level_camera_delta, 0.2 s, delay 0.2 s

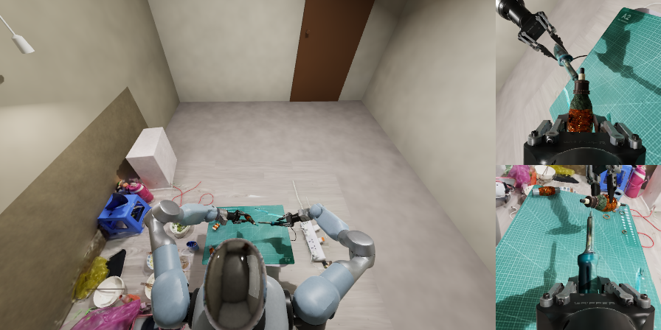R 177 1220 553, -75 66 7, -6 -18 98, 29. L -21 1199 580, 79 59 17, -40 71 -58, 37. Camera 1360, -2 75 67, 100 2 0

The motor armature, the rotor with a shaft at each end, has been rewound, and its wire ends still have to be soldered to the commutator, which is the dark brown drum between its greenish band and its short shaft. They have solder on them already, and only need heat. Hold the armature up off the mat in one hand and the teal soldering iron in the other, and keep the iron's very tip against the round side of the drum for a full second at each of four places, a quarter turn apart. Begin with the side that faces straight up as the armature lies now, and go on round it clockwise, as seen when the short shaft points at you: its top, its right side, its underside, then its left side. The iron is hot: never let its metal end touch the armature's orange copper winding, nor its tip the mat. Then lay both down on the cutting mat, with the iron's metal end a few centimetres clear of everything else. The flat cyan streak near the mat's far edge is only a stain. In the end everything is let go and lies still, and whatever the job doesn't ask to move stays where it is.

R498500500503497507471 L497498492491500492463
